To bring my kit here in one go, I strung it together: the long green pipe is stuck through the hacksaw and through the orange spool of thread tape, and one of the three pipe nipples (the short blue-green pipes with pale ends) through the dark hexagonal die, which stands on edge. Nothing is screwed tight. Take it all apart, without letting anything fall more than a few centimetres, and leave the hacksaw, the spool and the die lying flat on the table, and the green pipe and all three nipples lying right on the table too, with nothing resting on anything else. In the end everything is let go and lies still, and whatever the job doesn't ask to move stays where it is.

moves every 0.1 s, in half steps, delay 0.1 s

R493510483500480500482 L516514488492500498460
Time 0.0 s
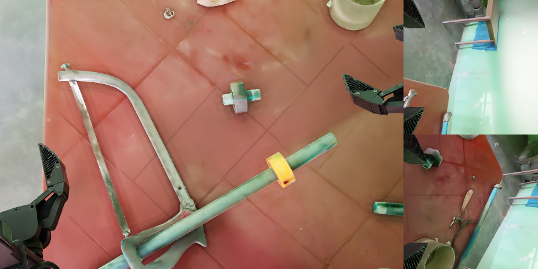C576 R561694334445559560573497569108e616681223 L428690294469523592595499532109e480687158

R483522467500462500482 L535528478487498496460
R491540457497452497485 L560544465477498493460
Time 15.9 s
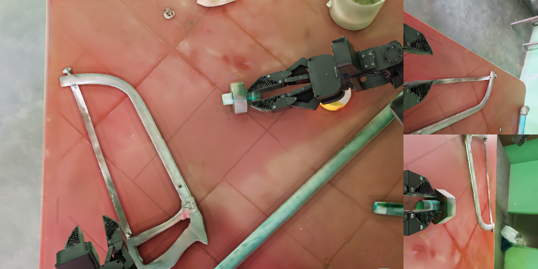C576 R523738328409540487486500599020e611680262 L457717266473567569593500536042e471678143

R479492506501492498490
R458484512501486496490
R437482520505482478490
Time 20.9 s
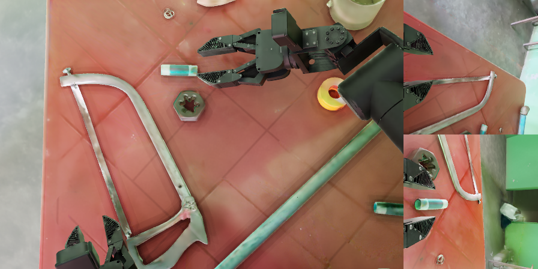C576 R500731343408540502503500600043e600682267 L457717266473567569593500536042e471678143

R539468498
R520486496
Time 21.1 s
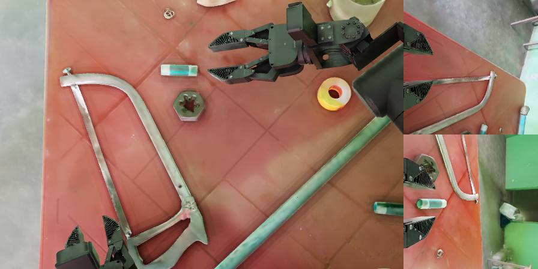C576 R504727343408540502503500600043e604681266 L457717266473567569593500536042e471678143

R509500499
R503504499
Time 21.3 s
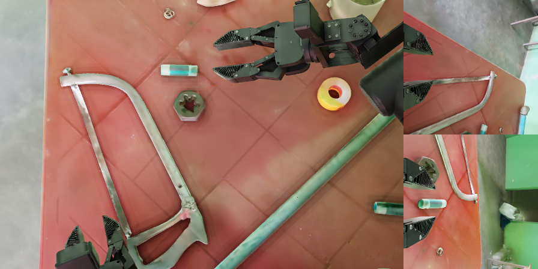C576 R506725343408540503503500600043e606681265 L457717266473567569593500536042e471678143

R503504499
R503504499
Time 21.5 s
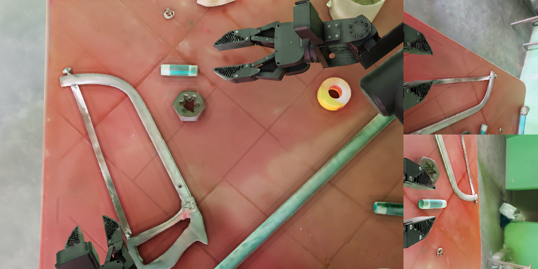C576 R506726343409540502503500600043e606681265 L457717266473567569593500536042e471678143

hold
hold
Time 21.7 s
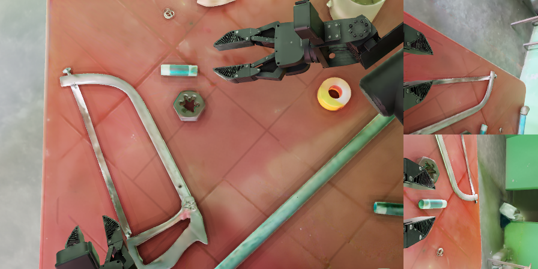C576 R506726343409540503503500600043e606681265 L457717266473567569593500536042e471678143

hold
hold
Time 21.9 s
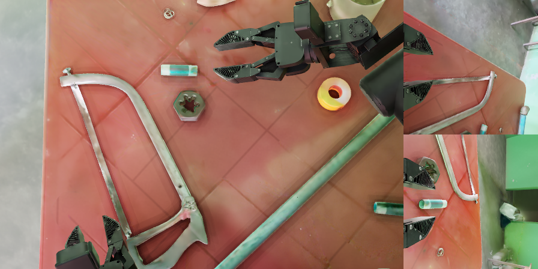C576 R506726343409540502503500600043e606681265 L457717266473567569593500536042e471678143

hold
hold
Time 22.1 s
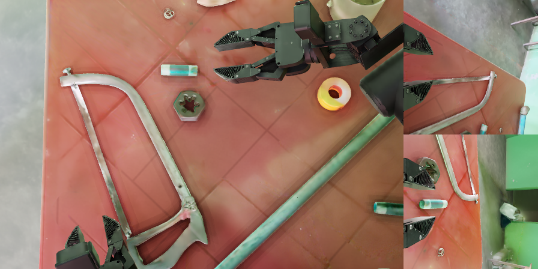C576 R506726343409540502503500600043e606681265 L457717266473567569593500536042e471678143

hold
hold
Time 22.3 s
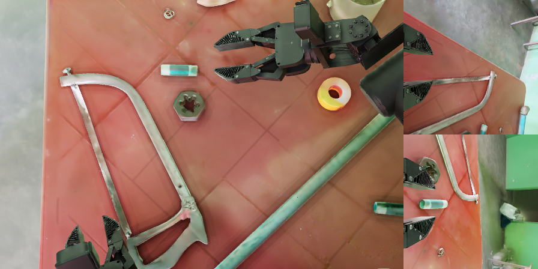C576 R506726343409541502503500600043e606681265 L457717266473567569593500536042e471678143

hold
hold
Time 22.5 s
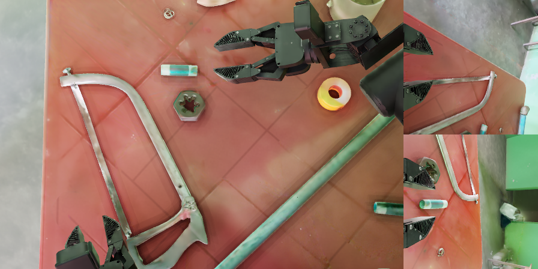C576 R506726343409541502503500600043e606681265 L457717266473567569593500536042e471678143

done
